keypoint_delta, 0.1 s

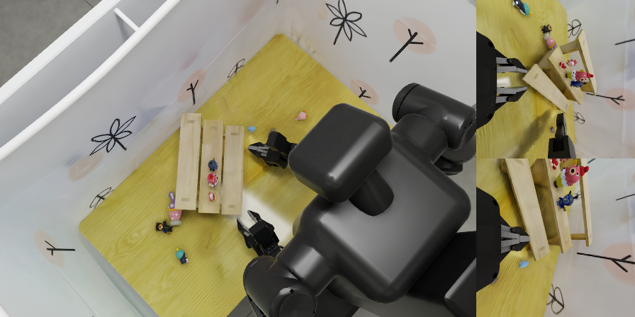R 45 1277 321, -77 57 28, 34 0 94, 0. L 19 1274 99, -49 58 65, 80 0 60, 32. Camera 1349, 0 98 22, 100 0 0

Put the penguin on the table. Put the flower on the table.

R501500500500500501500500501 L499499499505501503497501498
